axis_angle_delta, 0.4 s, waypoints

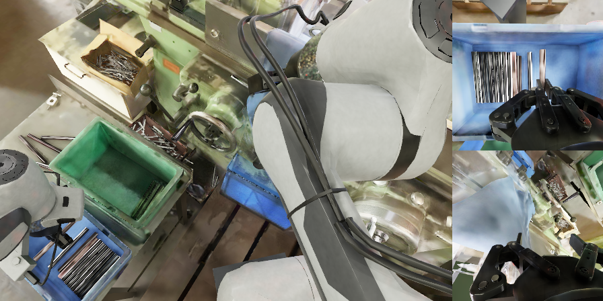R 350 -360 401, 48 2 -88, -1 100 2, 88. L 222 154 67, -13 15 -98, 76 65 0, 11. Camera 45 -143 848, 39 -18 -90, -21 -97 11

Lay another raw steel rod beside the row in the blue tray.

right gripper: 8.8
left position: 0.6 0.0 -4.6; rotation: 0.72 0.64 -0.28 0.9; gripper: 0.0
